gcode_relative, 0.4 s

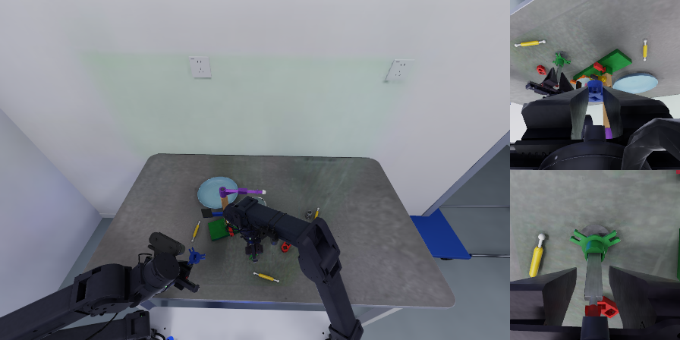R 280 -35 73, 1 -18 -98, 99 11 -1, 33. L 153 161 219, 57 -29 -77, 44 90 -1, 14. Camera -75 -39 849, 70 1 -71, 2 -100 0

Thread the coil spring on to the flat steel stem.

T1 G91 G1 X-2.0 Y-48.6 Z16.3 A-1.1 B-1.1 C8.8 S33.0
T2 G91 G1 X0.0 Y0.0 Z0.0 A0.0 B0.0 C0.0 S0.0
